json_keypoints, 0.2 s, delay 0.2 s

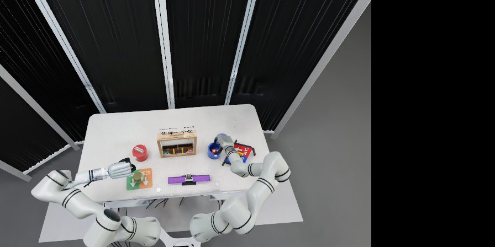R 455 -251 70, -1 61 -79, 100 1 -1, 45, tips -18 92 116, -33 129 136, -29 87 77, -41 86 60, -60 81 54. L 346 249 164, 52 -10 -85, -20 -98 0, 19, tips 15 96 108, 41 112 136, 36 84 80, 49 85 63, 64 81 53. Camera -121 -46 1233, 55 -2 -83, -6 -100 -1
{"right": {"points": [456.4, -324.6, 164.6, 422.8, -251.3, 70.0, 487.5, -250.7, 69.7], "thumb": [-18.1, 91.8, 116.4], "index": [-32.7, 129.4, 135.9], "middle": [-28.6, 86.8, 77.4], "ring": [-40.9, 85.9, 60.0], "little": [-59.8, 80.7, 54.4]}, "left": {"points": [283.6, 261.2, 266.2, 341.8, 230.2, 164.1, 349.4, 268.1, 164.2], "thumb": [15.4, 95.7, 108.2], "index": [41.0, 112.4, 136.3], "middle": [35.5, 84.2, 80.4], "ring": [48.5, 85.3, 63.3], "little": [64.3, 81.2, 53.4]}}

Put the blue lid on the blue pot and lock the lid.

{"right": {"points": [465.5, -348.0, 193.8, 451.6, -266.7, 102.9, 503.1, -274.7, 102.8], "thumb": [-17.1, 94.3, 113.2], "index": [-32.6, 123.9, 134.9], "little": [-59.9, 80.7, 54.5]}, "left": {"points": [283.7, 261.2, 266.2, 341.4, 227.6, 164.1, 350.0, 270.5, 164.2], "thumb": [15.3, 95.9, 107.8], "index": [41.0, 111.9, 136.1], "little": [64.2, 81.2, 53.3]}}
